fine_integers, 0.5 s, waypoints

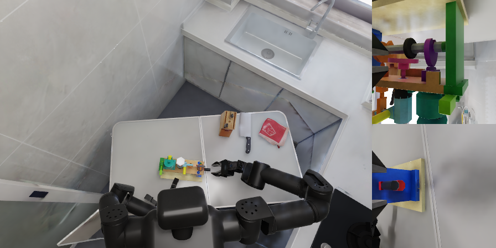R 254 -193 132, 10 65 -75, -99 17 1, 37. L 209 33 93, 89 -46 -2, 1 -3 100, 15. Camera 76 -20 1373, 35 -2 -93, -8 -100 0
25391,-19340,13230,-16272,19401,6216,3695,20924,3316,9289,14274,8495,8617,1496

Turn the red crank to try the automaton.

26192,-16078,9865,-16283,19385,6224,3556,20925,3315,9289,14262,8491,8619,1364
